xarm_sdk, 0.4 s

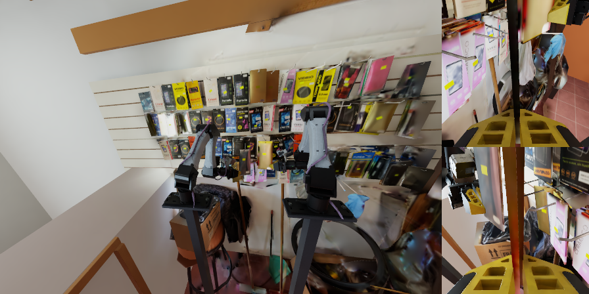R 354 -161 253, 28 93 -22, 93 -32 -19, 4. L 331 41 212, 32 -92 -23, -90 -37 22, 2. Camera -411 1 694, 91 18 -37, 16 -98 -8
right.set_servo_cartesian([353.8, -160.9, 253.3, -139.1, -73.3, 31.1])
right.set_gripper_position(40)
left.set_servo_cartesian([331.1, 41.5, 211.7, 136.7, -71.6, -26.0])
left.set_gripper_position(18)

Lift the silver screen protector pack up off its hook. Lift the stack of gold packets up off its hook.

right.set_servo_cartesian([361.4, -165.6, 262.8, -136.7, -73.2, 28.1])
right.set_gripper_position(0)
left.set_servo_cartesian([374.6, 19.0, 268.6, 135.9, -73.0, -26.3])
left.set_gripper_position(0)
